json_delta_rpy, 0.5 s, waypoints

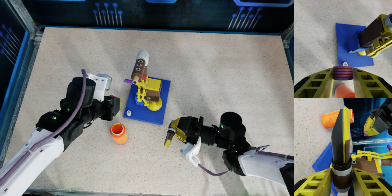R 270 -54 102, 28 93 -25, 24 18 95, 28. L 336 155 153, 60 -37 -71, -25 -93 28, 26. Camera 34 34 826, 43 1 -90, 4 -100 1

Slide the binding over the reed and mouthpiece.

{"right": {"position": {"x": 0.1, "y": -0.1, "z": 0.0}, "rotation": {"roll": 0.0, "pitch": -0.1, "yaw": 0.0}, "grip": 0.00}, "left": {"position": {"x": -157.1, "y": -127.9, "z": -13.4}, "rotation": {"roll": -12.9, "pitch": 9.0, "yaw": -4.1}, "grip": 0.00}}
